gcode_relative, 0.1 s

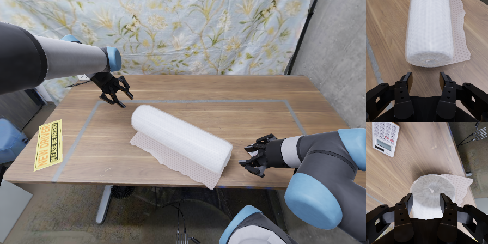R 345 -191 132, 43 40 -81, -84 51 -20, 45. L 623 276 133, -15 -57 -81, -84 50 -20, 45. Camera 44 6 627, 67 2 -74, 2 -100 -2

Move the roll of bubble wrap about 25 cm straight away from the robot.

T1 G91 G1 X1.4 Y3.4 Z-11.1 A0.0 B0.0 C-0.3 S45.0
T2 G91 G1 X-1.0 Y-5.5 Z-11.0 A0.0 B0.0 C-0.3 S45.0
